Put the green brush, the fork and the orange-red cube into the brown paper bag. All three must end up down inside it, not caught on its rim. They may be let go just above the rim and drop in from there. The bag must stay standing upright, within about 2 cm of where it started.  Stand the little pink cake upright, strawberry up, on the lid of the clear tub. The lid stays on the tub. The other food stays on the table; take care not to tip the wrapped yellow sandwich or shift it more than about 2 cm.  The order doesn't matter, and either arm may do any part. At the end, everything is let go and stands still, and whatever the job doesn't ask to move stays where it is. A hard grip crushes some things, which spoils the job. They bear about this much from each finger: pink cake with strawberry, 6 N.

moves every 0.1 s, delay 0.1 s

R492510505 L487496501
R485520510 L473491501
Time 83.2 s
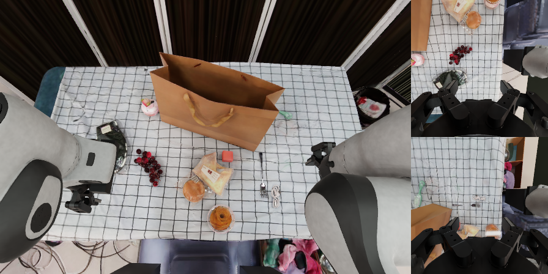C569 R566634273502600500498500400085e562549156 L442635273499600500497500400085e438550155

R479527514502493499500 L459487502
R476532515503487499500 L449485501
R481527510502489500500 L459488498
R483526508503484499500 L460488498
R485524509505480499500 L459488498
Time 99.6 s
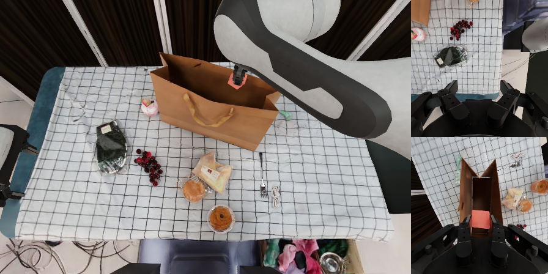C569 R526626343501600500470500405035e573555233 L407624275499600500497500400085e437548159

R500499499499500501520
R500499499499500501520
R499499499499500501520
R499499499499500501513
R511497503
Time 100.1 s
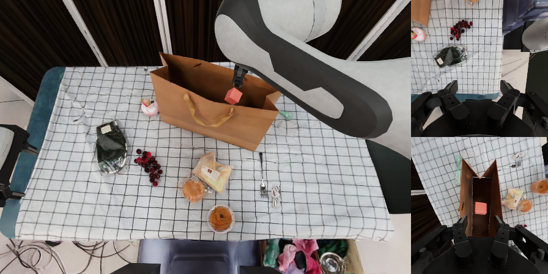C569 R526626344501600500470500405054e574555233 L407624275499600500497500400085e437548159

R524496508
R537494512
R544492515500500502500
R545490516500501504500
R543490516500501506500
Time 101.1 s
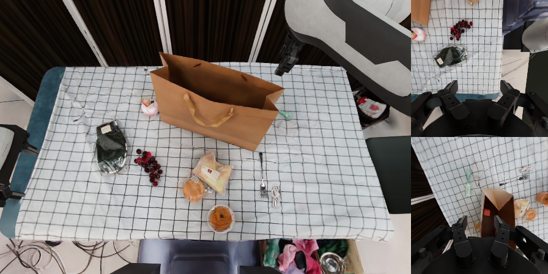C569 R557621351493600502469500405054e582556231 L407624275499600500497500400085e437548159

R536509524501500511500
R534517525501500512500
R533523525500501512500
R529531523500501512500
R525536522501501512500
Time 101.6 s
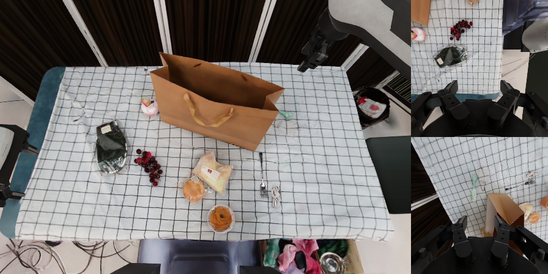C569 R573625356485599504468499405054e589559233 L407624275499600500497500400085e437548159

R518542520501500512500
R514546517501500512500
R508549514501500511500e518521515
R504552511501501511500e516520513
R499554507501501510500
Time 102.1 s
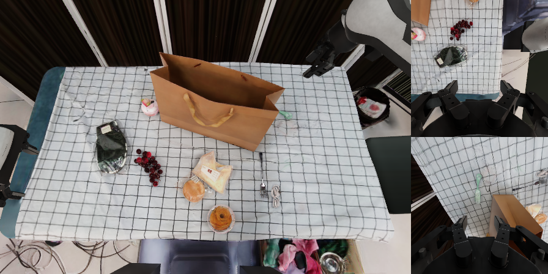C569 R580640360473596507468497405054e597565236 L407624275499600500497500400085e437548159

R496555505500500509500
R493555504500500509500
R493555504501500510500
R493555504501501510500
R493555504501501510500
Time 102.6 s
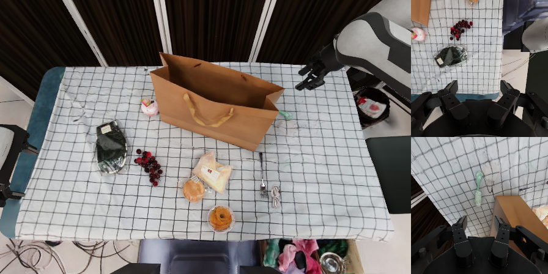C569 R581658361465593508467496406054e602571239 L407624275499600500497500400085e437548159

R492555504501500510500
R490555505501500511500
R488555506501500510500
R486555506501500508500e509530518
R486541506500500506500e504523515
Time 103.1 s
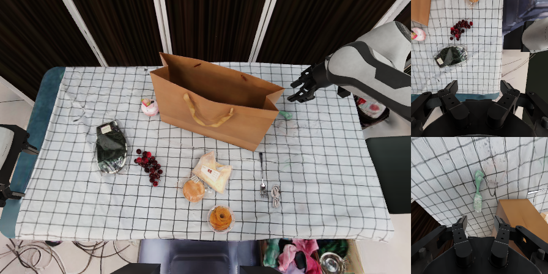C569 R580675361456589510467495406054e607578241 L407624275499600500497500400085e437548159

R484538506500500504500
R482533507
R481532507
R483529506
R484528506
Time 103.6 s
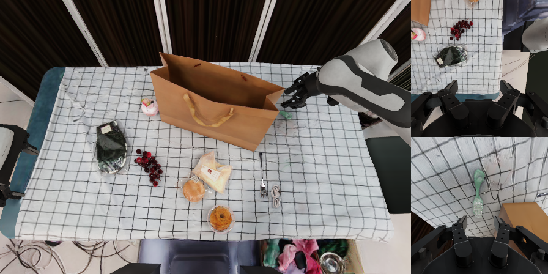C569 R578685361455588511467495406054e608583244 L407624275499600500497500400085e437548159

R485526506
R486525506
R486524506
R487523506
R487523506
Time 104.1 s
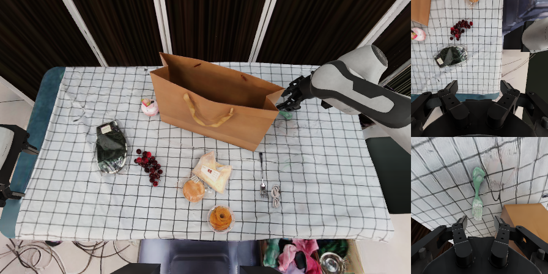C569 R576689361454588511466494406054e608585246 L407624275499600500497500400085e437548159

R487523506
R488522506
R489519506
R490517506
R491515506
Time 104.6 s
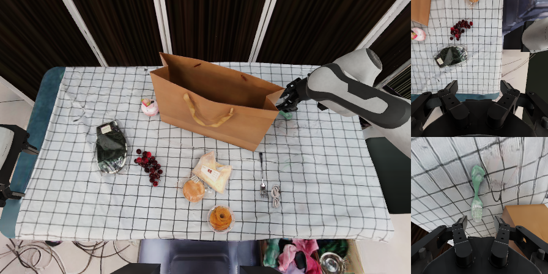C569 R574691362454588511466494406054e608587247 L407624275499600500497500400085e437548159

R492514506
R493513506
R496510506
R500505505
R503501503
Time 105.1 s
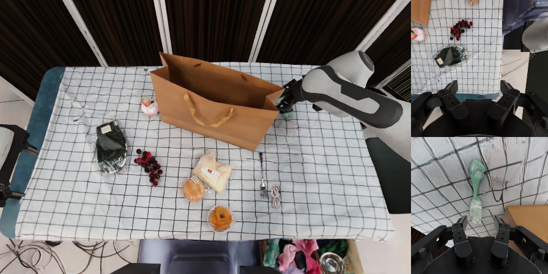C569 R572695363453588510468494406054e607589249 L407624275499600500497500400085e437548159

R504498501
R502497499
R501497498
R499498496
R499498496
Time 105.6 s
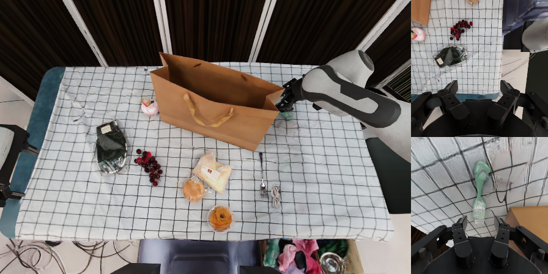C569 R573695364453588511467494406054e607590249 L407624275499600500497500400085e437548159

R499498496
R499498496
R499498497
R499498497
R500498498
R500498498
R500498498
R501498498
R501499498
R501499498
R501499498
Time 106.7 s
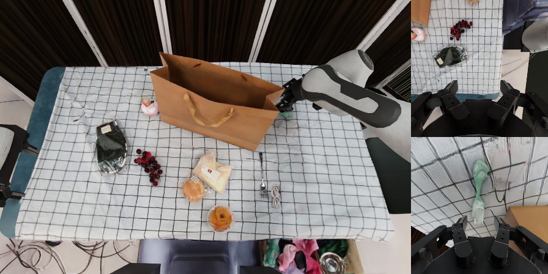C569 R572695363453588510467494406054e607590249 L407624275499600500497500400085e437548159

R500500498
R500500498
R499500498
hold
hold
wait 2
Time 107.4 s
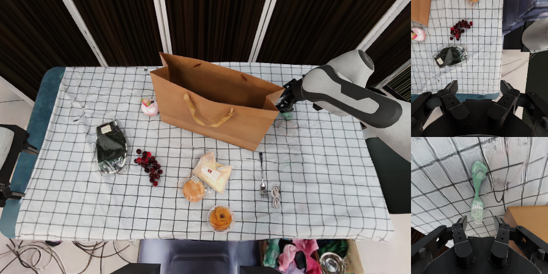C569 R572695363453588510467493406054e607589249 L407624275499600500497500400085e437548159

hold
R499505503500501501500
R498510506501502502500
R495515508501503503500
R493520509502504503500
R491524510502503503500
R490527510502502503500
R491524510501502502500
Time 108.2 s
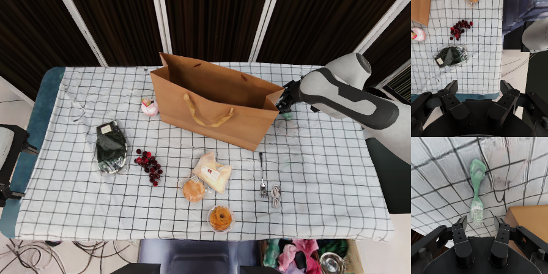C569 R571698363452587511465493406054e608591250 L407624275499600500497500400085e437548159

R493520511
R495516511
R497512511
R498510511
R499510511
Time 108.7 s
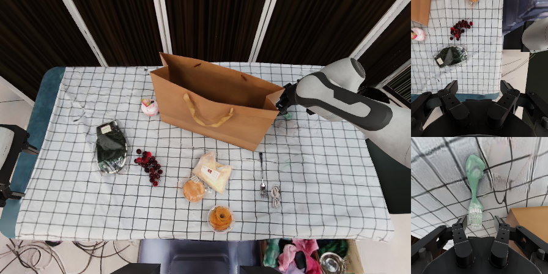C569 R569701363451587511465493407054e608593251 L407624275499600500497500400085e437548159

R499510511
R499510511
R498510511501501501460
R499508509501500501460
R499505507501500501460
R501502505501500501463
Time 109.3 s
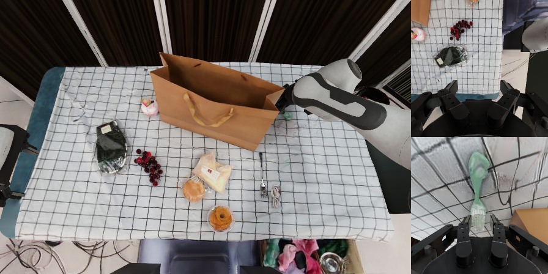C569 R568704365451586513464493407022e607595252 L407624275499600500497500400085e437548159

R501499502500500500478
R501500499500499500479
R507487496500499500479
R515474494500499500479
R522453491
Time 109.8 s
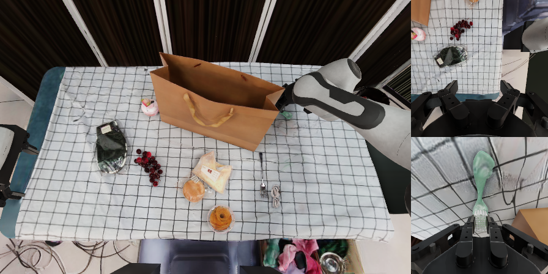C569 R570703367451586514463494407021e608594251 L407624275499600500497500400085e437548159

R527434487
R522418486
R515411485499497500490
R500410487498496500490
R489413490498496501490e479452481
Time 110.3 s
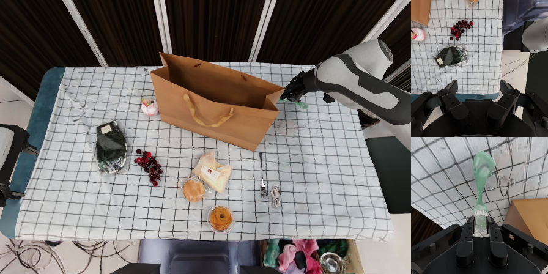C569 R578679367452586514464496407021e608586246 L407624275499600500497500400085e437548159

R482415493498497501490e475457485
R480417495498497501490
R478418495498497500490
R478419496498497501490
R472422494498498501490
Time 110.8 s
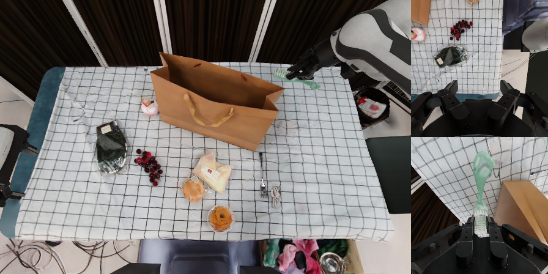C569 R573649369452587512468496405021e601575243 L407624275499600500497500400085e437548159

R466424493498498501490
R458434489498498501490
R452443485497498501490
R449458481497498502490
R449469478497498501490
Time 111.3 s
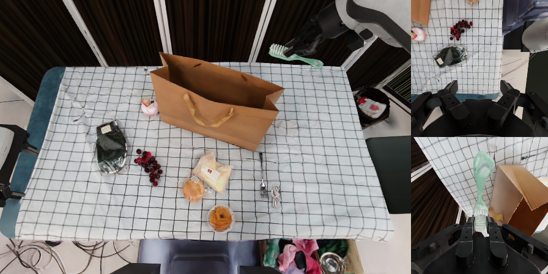C569 R560626369451587512470496405021e595569241 L407624275499600500497500400085e437548159

R451480475497498501490e477474484
R452488472497499501490e477474481
R453496469497499500490
R455501469
R456505469
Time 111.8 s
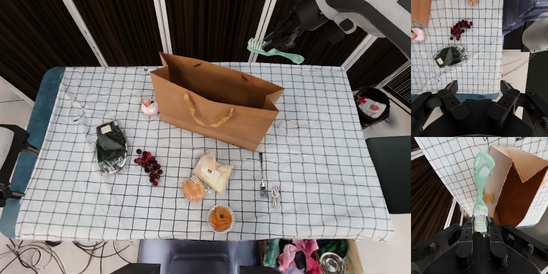C569 R542621365449585509474495404021e589564240 L407624275499600500497500400085e437548159

R456508469
R456509469
R456510468
R456511468
R457511468
